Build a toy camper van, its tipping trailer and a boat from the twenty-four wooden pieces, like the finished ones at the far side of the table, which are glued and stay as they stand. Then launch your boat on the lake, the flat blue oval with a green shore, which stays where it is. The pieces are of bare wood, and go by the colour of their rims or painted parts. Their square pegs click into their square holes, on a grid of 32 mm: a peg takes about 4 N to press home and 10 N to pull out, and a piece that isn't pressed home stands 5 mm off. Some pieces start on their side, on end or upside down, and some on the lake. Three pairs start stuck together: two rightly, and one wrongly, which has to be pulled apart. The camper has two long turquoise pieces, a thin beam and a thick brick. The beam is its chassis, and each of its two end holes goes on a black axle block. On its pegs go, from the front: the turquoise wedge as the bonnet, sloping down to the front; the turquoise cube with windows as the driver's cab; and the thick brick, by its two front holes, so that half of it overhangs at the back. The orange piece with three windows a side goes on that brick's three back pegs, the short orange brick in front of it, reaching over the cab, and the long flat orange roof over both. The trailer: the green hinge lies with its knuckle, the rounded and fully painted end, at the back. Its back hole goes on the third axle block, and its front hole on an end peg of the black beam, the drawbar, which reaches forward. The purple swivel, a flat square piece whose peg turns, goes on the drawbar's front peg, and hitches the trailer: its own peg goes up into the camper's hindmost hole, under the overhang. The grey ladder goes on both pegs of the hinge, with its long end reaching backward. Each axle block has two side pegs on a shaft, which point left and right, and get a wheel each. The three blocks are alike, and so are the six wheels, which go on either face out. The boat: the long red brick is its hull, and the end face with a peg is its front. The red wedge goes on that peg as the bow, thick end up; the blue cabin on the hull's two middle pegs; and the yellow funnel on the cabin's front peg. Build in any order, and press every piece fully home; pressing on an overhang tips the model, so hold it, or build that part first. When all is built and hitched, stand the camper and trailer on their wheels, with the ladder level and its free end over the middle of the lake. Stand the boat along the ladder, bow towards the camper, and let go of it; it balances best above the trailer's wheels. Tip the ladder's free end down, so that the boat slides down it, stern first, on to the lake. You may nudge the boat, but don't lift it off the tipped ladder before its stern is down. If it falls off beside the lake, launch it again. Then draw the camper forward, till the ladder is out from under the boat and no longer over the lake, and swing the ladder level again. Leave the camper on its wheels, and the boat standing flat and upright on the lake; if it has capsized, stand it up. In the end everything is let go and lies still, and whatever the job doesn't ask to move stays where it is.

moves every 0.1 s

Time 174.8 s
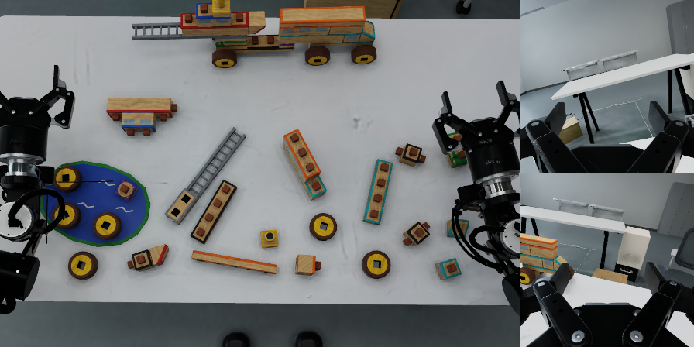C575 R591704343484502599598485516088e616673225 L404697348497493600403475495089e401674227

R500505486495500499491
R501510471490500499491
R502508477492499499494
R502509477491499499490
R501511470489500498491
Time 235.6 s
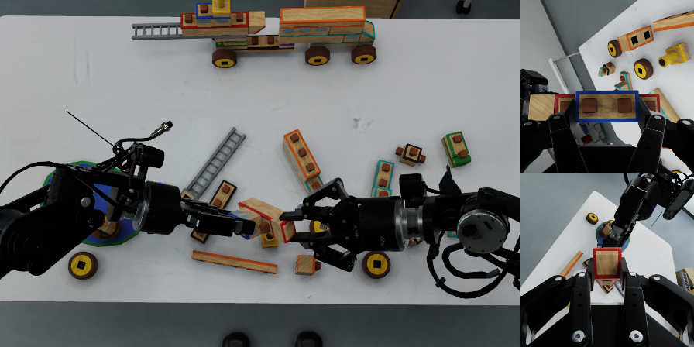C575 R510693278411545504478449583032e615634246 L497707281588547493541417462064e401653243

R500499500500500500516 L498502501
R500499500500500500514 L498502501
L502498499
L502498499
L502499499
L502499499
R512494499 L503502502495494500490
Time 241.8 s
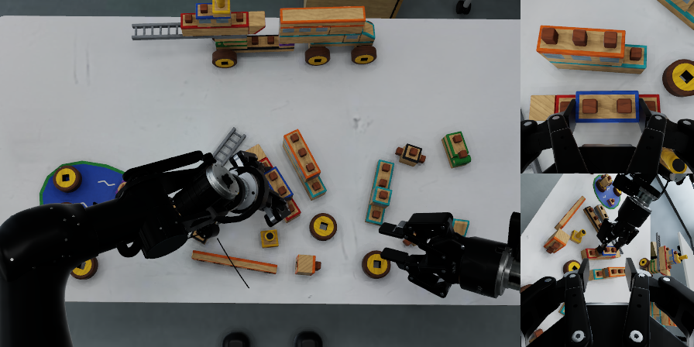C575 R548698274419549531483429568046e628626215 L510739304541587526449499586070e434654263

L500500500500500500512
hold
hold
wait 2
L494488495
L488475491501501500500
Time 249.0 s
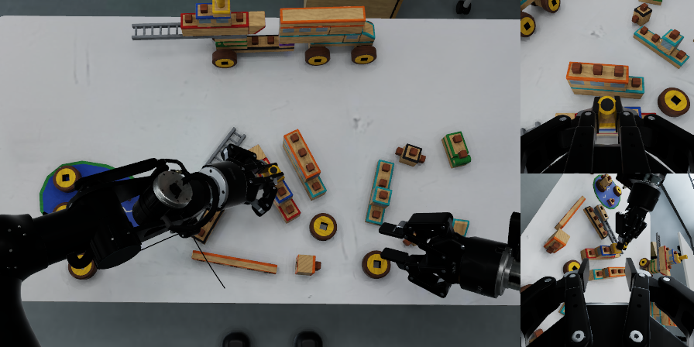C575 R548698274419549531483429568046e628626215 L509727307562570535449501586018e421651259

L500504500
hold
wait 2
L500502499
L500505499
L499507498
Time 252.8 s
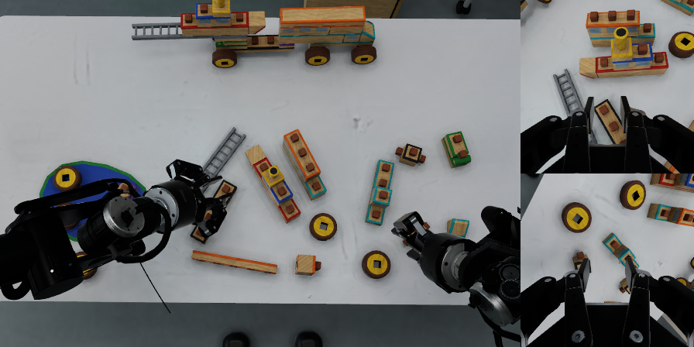C575 R563719277484593533443464574046e622628233 L483725299548579539451487586032e406641250

R502506501500500493500e485491522 L478497496503501505500
R502506503501499492500 L478498495503501505500
R505509503500500489500 L471498493504501508500
R505510501499500488500 L465499493504500509500
R502507501500500492500e479493523 L478498496503500505500
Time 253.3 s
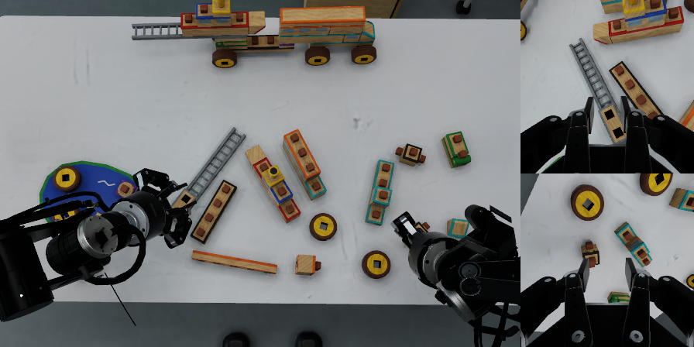C575 R565724277500594533439474575046e612625246 L468725296538582543454476586032e400636244

R502507501500500492500e466476526 L478498495502500506500
R506508504500500488500 L472499493503501508500
R509506509502498485500e416462534 L467499493504501508500
R506503507503497489500 L477498495503501505500
R507508505501498487500 L492497498
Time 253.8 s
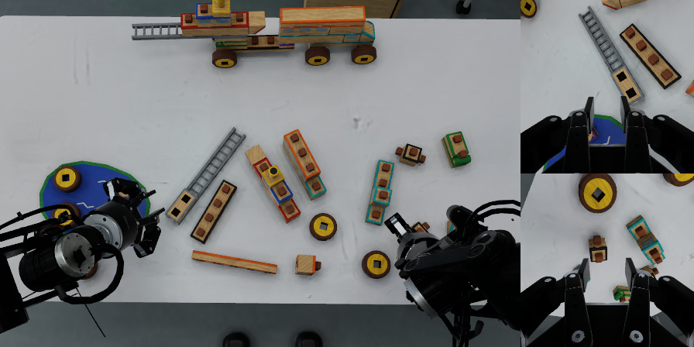C575 R569728278518593532437486577046e584612259 L455726293528584547458467585032e396633238

R510515503500501483500 L501497500
R504510506501498488500 L503498501
R503509505500497493500 L503498501e503495504
R506511504500500495500e474509503 L503498501e503494504
R506512502500500495500e471509502 L503498501
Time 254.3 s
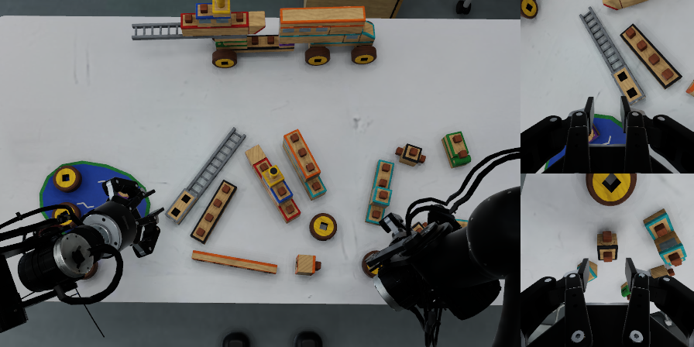C575 R572734280533589531437496577046e564616264 L455725293528584547459466585032e396632238

R503509503500499496500
R502507502500500497500
R503507501500500497500
R504507501500500497500e483506500
R504507500499500497500e482506499
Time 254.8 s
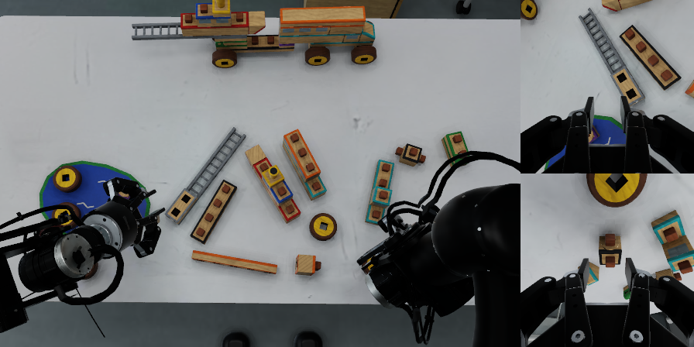C575 R574738280538587531437500578046e558620265 L455725293529583547459467585032e396632238

R502504503
R501502501
Le502496503
Le502496503
hold
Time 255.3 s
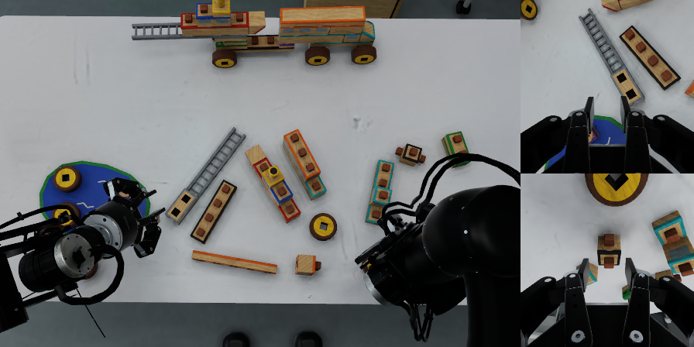C575 R574739281538587531436500577046e556621265 L456725293529583547459467585032e397631239

hold
hold
hold
hold
hold
hold
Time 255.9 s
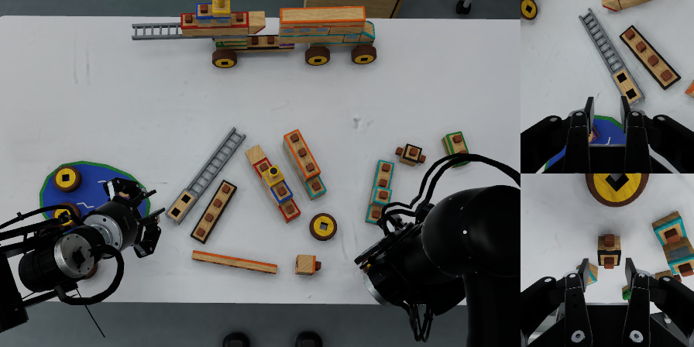C575 R574739281538587531436500577046e556621265 L455725293529583547459467585032e397631239

R504509504
R508518507
R507517505
R505513504
R503509503
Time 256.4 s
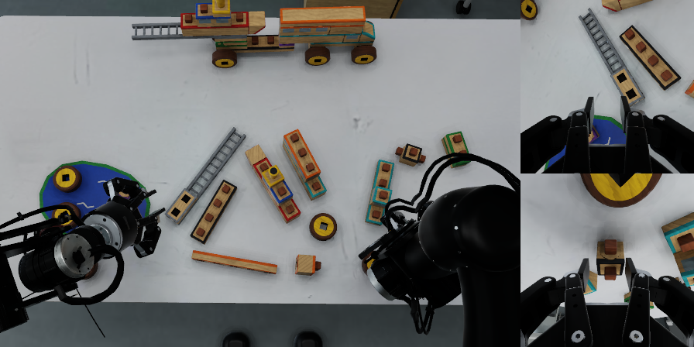C575 R577745283539587531436501577046e556627266 L455725293529583547459467585032e397631239

R502506503
R500503502501500500460
R500501501501500500460
R499500500500500500466
R499501500500500500470
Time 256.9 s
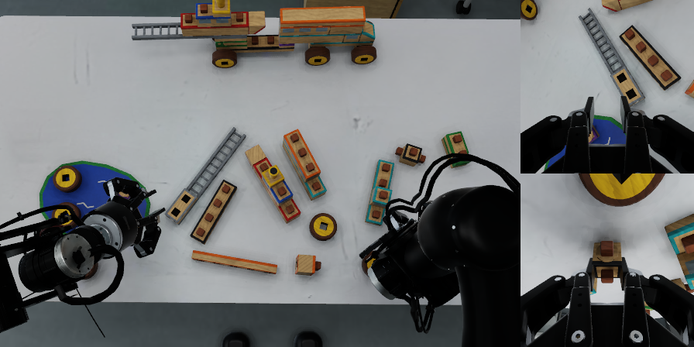C575 R578746284539586532437501577032e557628267 L455725293529583547459467585032e397631239

R499501500500500500470
R498500500500500500470
R497485500500500502490
R496470500499501503490
R491473502499505509490
